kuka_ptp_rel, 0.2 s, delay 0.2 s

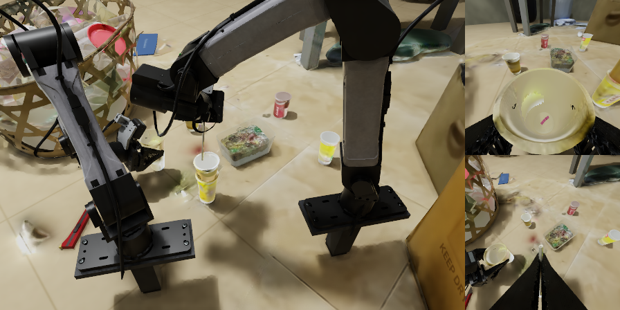R joints 67 103 70 -45 54 78, 261 49 277, 79 -22 -58, -28 -96 -3, 3. L joints 24 133 49 3 70 81, 343 193 104, 42 -85 -33, -90 -44 -1, 63. Camera -331 102 679, 71 -14 -69, -20 -98 0

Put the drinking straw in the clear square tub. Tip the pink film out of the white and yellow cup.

R: PTP_REL {A1 -0.07, A2 -0.06, A3 -0.32, A4 0.51, A5 -0.19, A6 -0.05}
R: GRIP(1.2)
L: GRIP(61.8)
